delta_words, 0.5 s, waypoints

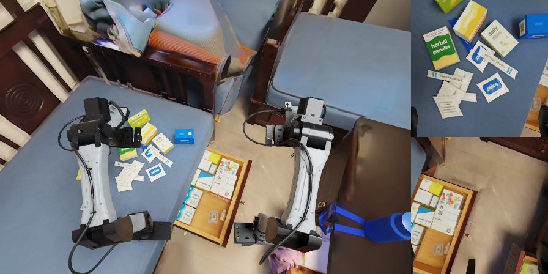R 253 654 379, 1 86 51, 100 1 -3, 98. L -297 664 383, 0 89 45, 100 1 -1, 98. Camera 979, -2 86 50, 100 2 0

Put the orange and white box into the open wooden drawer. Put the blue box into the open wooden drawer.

R left 37 down 22 away 20 ccw 10 tipright 1 L left 3 down 18 away 17 tipnear 1 cw 3
